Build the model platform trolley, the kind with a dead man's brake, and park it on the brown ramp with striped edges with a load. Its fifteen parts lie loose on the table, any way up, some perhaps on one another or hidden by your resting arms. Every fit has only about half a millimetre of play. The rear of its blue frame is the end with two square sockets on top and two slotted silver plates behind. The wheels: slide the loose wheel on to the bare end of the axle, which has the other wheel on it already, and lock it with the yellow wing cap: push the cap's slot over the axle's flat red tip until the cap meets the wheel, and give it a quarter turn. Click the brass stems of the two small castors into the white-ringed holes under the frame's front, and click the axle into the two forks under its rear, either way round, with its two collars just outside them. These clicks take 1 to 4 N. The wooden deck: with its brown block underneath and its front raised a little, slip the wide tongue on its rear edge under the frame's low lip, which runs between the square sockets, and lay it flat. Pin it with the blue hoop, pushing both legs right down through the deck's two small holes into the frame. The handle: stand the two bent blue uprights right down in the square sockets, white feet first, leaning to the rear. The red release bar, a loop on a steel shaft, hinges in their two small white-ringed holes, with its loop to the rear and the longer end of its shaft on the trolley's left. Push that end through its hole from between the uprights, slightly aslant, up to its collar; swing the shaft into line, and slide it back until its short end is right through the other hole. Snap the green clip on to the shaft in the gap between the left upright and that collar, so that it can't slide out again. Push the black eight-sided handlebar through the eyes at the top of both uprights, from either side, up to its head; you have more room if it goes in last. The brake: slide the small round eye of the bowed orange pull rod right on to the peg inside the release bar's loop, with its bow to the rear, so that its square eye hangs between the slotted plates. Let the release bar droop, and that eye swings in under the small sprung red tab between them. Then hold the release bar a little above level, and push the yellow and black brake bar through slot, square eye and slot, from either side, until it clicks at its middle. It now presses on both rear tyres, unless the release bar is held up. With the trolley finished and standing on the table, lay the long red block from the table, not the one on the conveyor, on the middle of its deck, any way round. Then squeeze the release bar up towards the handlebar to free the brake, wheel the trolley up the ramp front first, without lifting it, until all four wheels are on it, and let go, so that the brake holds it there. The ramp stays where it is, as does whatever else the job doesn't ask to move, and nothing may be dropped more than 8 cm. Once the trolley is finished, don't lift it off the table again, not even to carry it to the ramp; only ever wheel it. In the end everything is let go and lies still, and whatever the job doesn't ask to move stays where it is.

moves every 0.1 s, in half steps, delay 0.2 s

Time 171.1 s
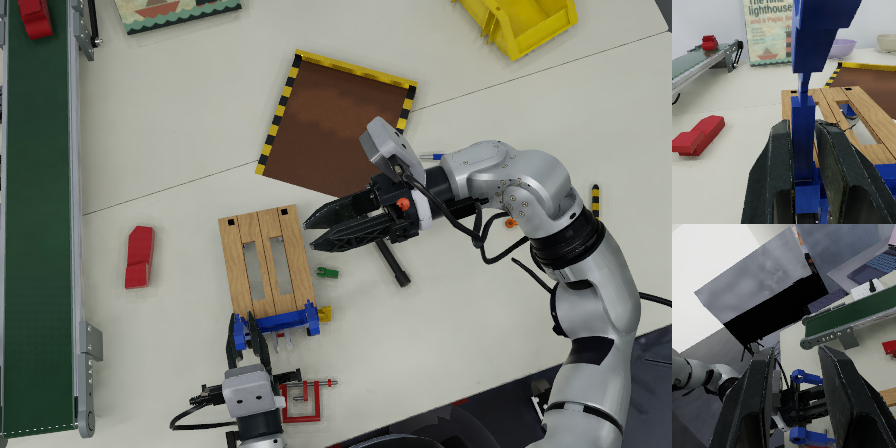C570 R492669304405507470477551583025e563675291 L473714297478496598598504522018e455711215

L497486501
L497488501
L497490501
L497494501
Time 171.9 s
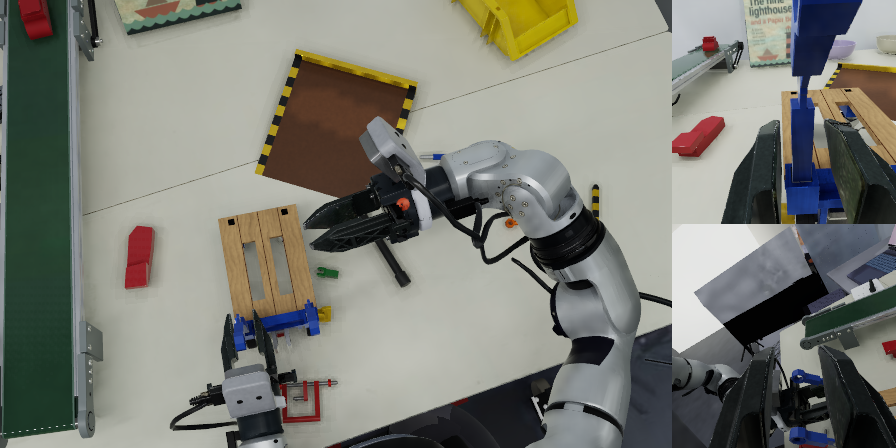C570 R492669304405507470477551583025e564675290 L473713297478495597597504522024e455711215

R510512508512508491500 L504502482
R519524517523518483500 L508502465
R526532522531524477500 L514500454
R525532524533524478500 L517498453
R524530523535522479500 L510476472508502501500
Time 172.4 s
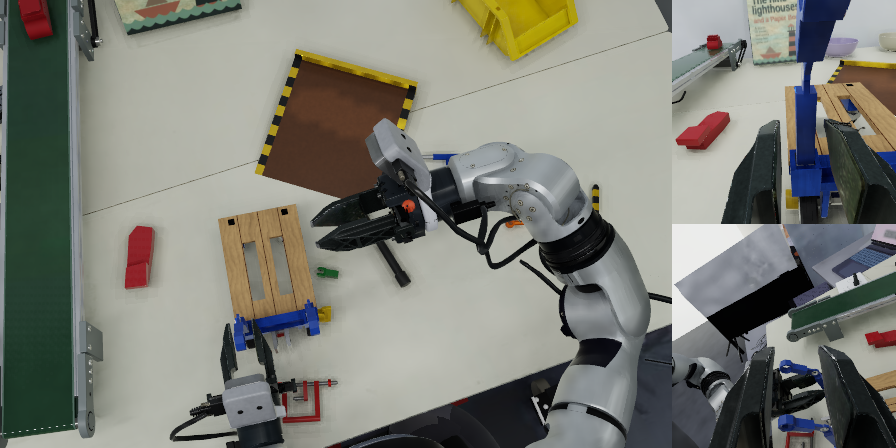C570 R495673306404518479488544589025e566674289 L473714292477495597597505523024e455710212

R525530524538520477500 L506454489516500503500
R527530525538518477500 L504440501521500505500
R527532526538518477500 L501440504521498505500
R527532526538516477500 L498438506521500507500
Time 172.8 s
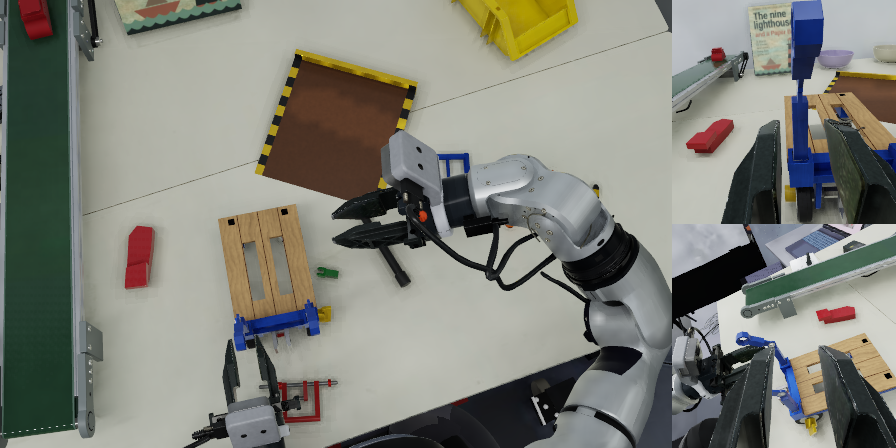C570 R499678310406534495504524597025e571673287 L474707289477487597597505523024e454709210

R527530526540514476500 L499438504518500509500
R529530527541512474500 L499438504517500510500
R530532528541510474500 L501440504517500510500
R530534528539508474500 L500444506517500512500
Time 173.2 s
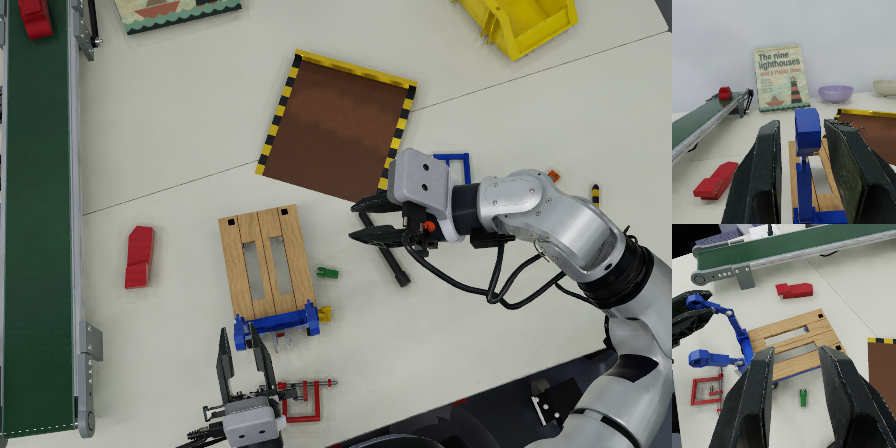C570 R504684314412546511513501599025e575672284 L474696291478473594597506524024e453708212

R530534528540506472500 L502446507514500514500
R530532528540504472500 L502448507514502515500
R532532528540502470500 L502448507514502515500
R530532528539500469500 L507440509515506524500e489492519
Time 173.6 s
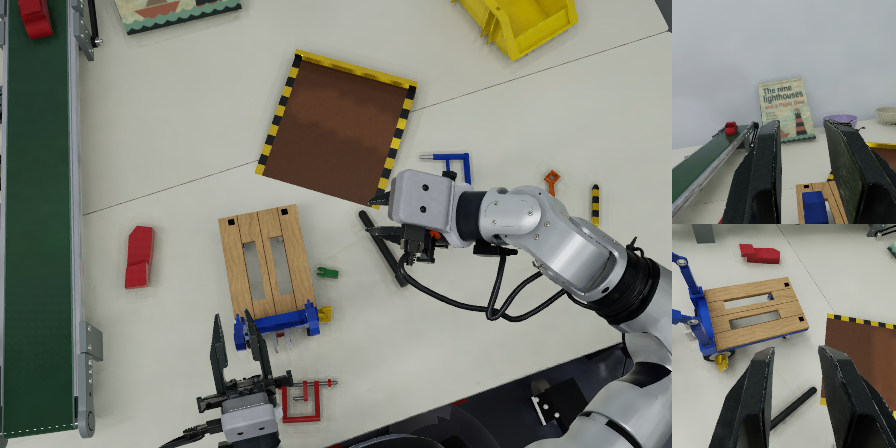C570 R509689318421556525513476596025e578670282 L474685292481462590596511525024e451708216

R530532528539500469500 L512432513516508531500e482484526
R532534528537498468500 L515438512514510539500
R532534528537494468500 L517452512509512541500
R532532528535492466500 L520472509500514540500
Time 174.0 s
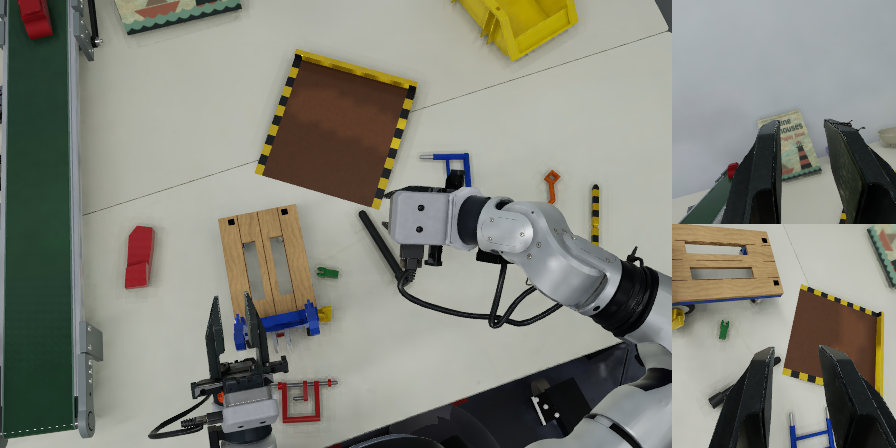C570 R514695322431562537505453588025e580669280 L476673294494449586594526522024e448705220

R533534527534490465500 L523482508499514540500
R533534527534490465500 L526494505499514540500
R533530527534488465500 L528502504499514540500
R534532525530486464500 L530508498502514541500
